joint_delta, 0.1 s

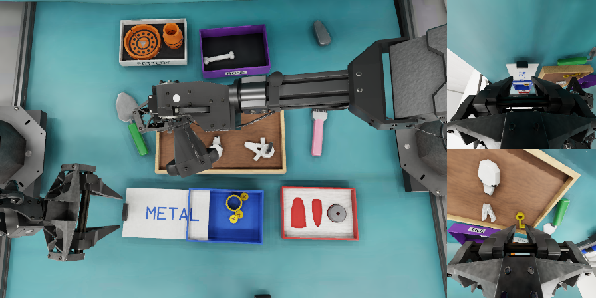R joints -4 44 -27 -15 68 -106, 80 87 50, 24 7 -97, -31 95 0, 23. L joints -36 -17 58 34 28 120, -123 202 86, -4 -50 -87, 100 -6 -1, 47. Camera -128 -3 673, 20 0 -98, -2 -100 0

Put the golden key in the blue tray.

R499505508496491507499 L500500500500500500501
